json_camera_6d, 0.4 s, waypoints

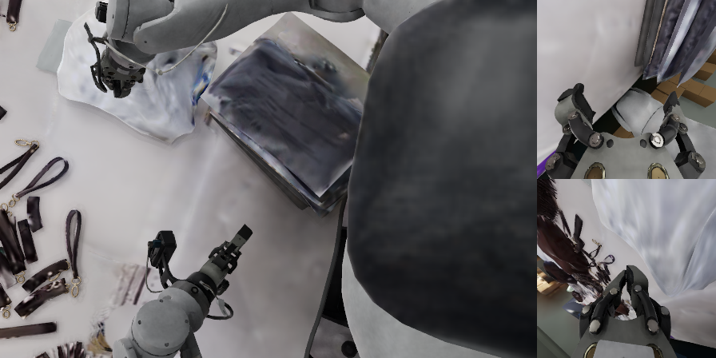R -316 -190 854, -51 22 83, 86 4 51, 0. L -65 137 800, 40 -37 84, 44 -73 -53, 120. Camera 944, 0 -21 -98
{"right": {"position": [-0.316, -0.190, 0.854], "rotation": [-0.083, -0.974, 0.210, 0.859, 0.037, 0.511], "gripper": 0.000}, "left": {"position": [-0.065, 0.137, 0.800], "rotation": [-0.807, -0.577, 0.124, 0.437, -0.726, -0.531], "gripper": 0.120}}

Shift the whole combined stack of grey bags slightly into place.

{"right": {"position": [-0.325, -0.178, 0.862], "rotation": [-0.072, -0.974, 0.213, 0.868, 0.044, 0.495], "gripper": 0.000}, "left": {"position": [-0.065, 0.137, 0.800], "rotation": [-0.807, -0.577, 0.124, 0.438, -0.726, -0.530], "gripper": 0.121}}
